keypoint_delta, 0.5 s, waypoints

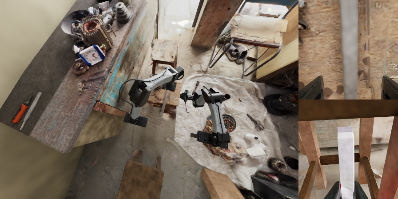R 203 939 331, -95 13 27, 27 2 96, 14. L 79 733 317, 0 100 0, 95 0 -30, 56. Camera 804, -11 95 30, 99 12 0

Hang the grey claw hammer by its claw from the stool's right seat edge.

R494517501505506515498506488 L500500500496500501504500499
